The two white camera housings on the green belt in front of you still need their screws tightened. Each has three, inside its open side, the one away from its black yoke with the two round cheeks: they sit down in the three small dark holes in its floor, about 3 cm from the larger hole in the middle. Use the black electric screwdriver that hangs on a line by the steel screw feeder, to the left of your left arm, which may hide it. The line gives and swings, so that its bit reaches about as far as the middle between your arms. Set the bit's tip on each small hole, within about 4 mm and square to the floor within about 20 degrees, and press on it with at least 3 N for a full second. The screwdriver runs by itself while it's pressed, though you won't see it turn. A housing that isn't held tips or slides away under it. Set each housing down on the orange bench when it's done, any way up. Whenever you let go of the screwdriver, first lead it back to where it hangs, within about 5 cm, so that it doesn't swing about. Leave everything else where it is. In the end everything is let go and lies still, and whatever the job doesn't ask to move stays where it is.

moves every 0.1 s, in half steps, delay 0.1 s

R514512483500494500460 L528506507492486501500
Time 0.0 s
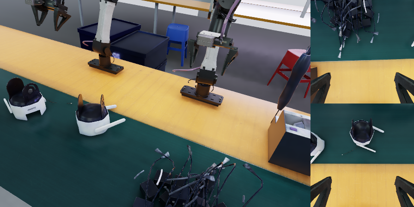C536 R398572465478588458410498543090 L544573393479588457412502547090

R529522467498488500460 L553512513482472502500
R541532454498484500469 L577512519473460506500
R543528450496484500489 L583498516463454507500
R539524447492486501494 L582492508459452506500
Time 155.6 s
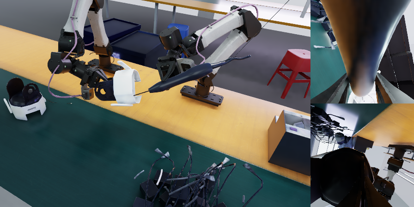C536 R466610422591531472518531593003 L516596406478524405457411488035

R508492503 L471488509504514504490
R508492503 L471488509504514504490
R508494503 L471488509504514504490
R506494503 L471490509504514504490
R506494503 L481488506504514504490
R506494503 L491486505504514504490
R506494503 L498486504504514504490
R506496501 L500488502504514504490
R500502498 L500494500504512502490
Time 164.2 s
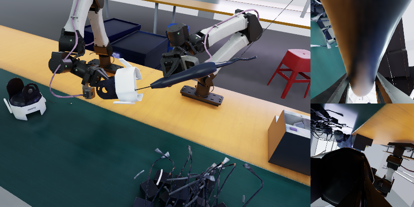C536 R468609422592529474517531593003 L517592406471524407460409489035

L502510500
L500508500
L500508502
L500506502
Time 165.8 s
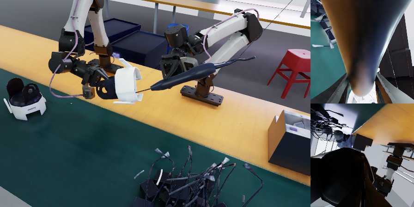C536 R468609422592530474517531593003 L517595406472525407457410488035

L494492499
L494492499
L494492499
L494492499
L494492499
L500488498
L504486498
L506488499
L504490498
L504492498
L504492496
L504494496
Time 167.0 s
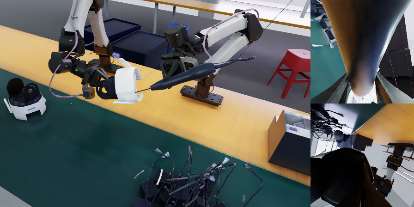C536 R468609422592530474517531593003 L517594406472525407458410489035

L504494496
L502494498
L502496498
L502496498
L502496498
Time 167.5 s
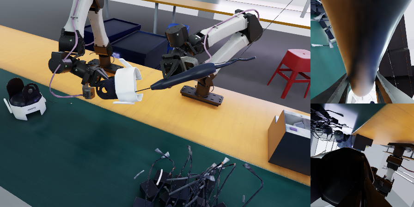C536 R468609422592530474517531593003 L517594406471525408458410489035

L500496500
L500496500
hold
L500496498
L500496498
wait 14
L494500499
L488502499
L486502499
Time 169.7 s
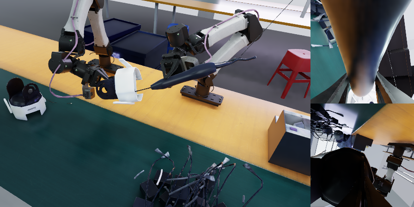C536 R468609422592530474517531593003 L517593406471525407459410489035

L492500499
L496500502
L496500502
L494502503
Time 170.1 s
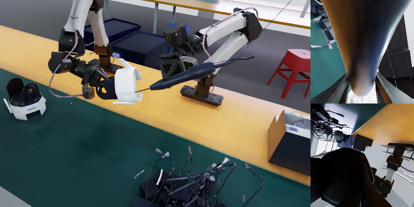C536 R467609422592530473517531593003 L517594405473525407458410488035

L494502503
L496502504
L496502504
L496502504
L492504503
L487506505
L489504505
L491502505
L491500505
L491502505
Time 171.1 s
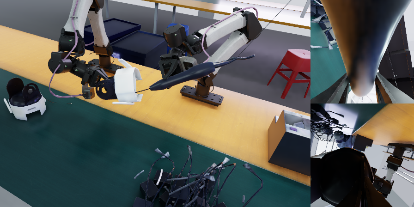C536 R467609422592530473517531593003 L517594405474524407458410488035

L491504507
L491504507
L491504507
L489504505
L495502506
L501500506
L505500507
L505500507
L503504506
L502508504
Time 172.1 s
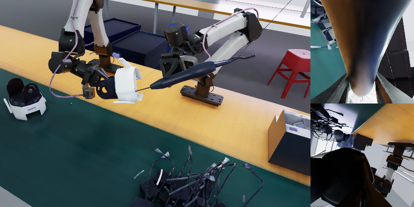C536 R468609423592529474517531593003 L517593405473524407459410489035

L502510504
L502510504
L502510504
L502510504
L502512502
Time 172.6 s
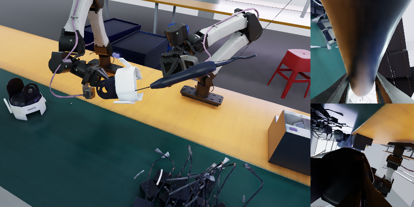C536 R468609423592529474517531593003 L517592406472523407459409489035

L502512502
L502512502
L502512502
L500512502
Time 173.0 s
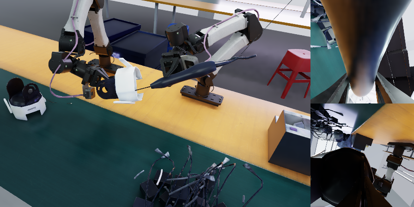C536 R468609423592529474517531593003 L517592406472524407459409489035

L500508500
L498506500
hold
hold
